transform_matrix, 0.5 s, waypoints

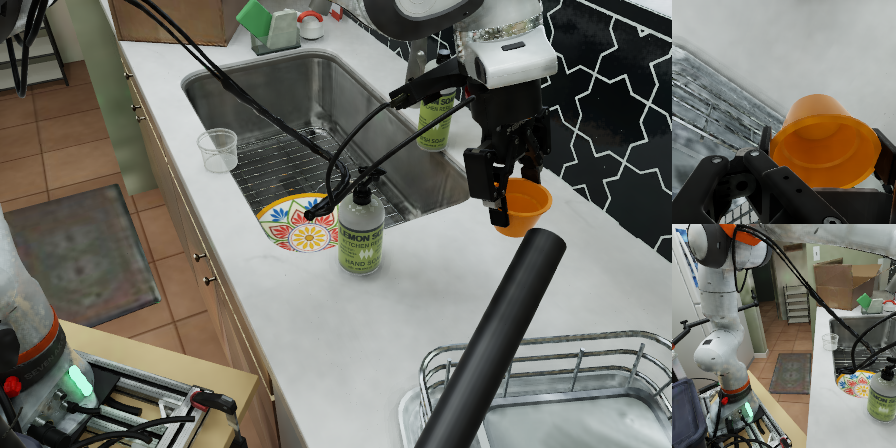R 636 239 463, 30 -15 -94, 44 90 -1, 72. Camera 592 -307 884, -24 71 -67, 95 32 0
matrix: -0.848 0.436 0.301 0.636 0.409 0.900 -0.152 0.239 -0.338 -0.006 -0.941 0.463; gripper: 0.072

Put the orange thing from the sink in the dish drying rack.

matrix: -0.690 0.690 0.217 0.715 0.656 0.723 -0.215 0.054 -0.306 -0.006 -0.952 0.460; gripper: 0.033
